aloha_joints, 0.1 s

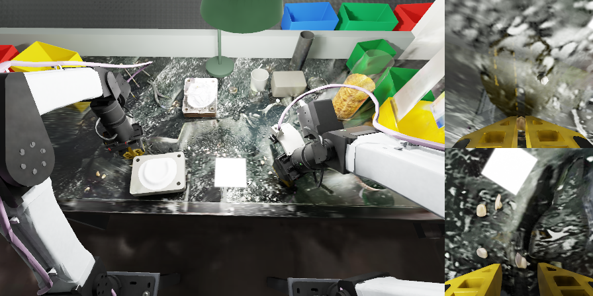R joints 13 89 47 -29 -7 -19, 302 -159 36, 28 20 -94, 55 -83 -1, 26. L joints 4 121 84 -65 4 -20, 337 264 13, -20 -9 -98, 42 -91 0, 5. Camera 56 -1 559, 49 2 -87, 3 -100 -1
[0.073, 2.108, 1.464, -1.134, 0.074, -0.356, 0.05, 0.223, 1.559, 0.818, -0.498, -0.129, -0.335, 0.28]

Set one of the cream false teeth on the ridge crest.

[0.072, 2.082, 1.495, -1.190, 0.070, -0.340, 0.02, 0.223, 1.558, 0.818, -0.498, -0.129, -0.335, 0.28]
